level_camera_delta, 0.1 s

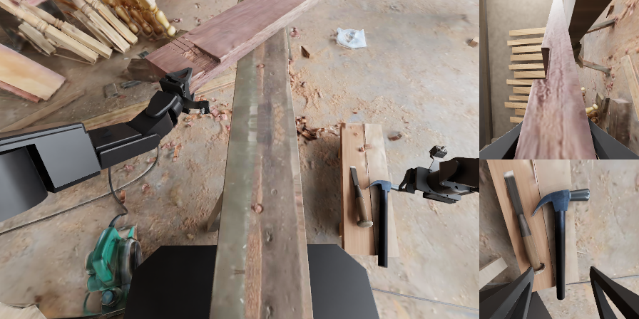R 511 590 230, 5 99 13, 95 0 -32, 64. L -144 420 515, 36 0 93, -1 100 0, 45. Base. Camera 442, 0 87 50, 100 0 0

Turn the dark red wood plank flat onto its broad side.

R500500500500500500501 L502500499500500500462 B500500500
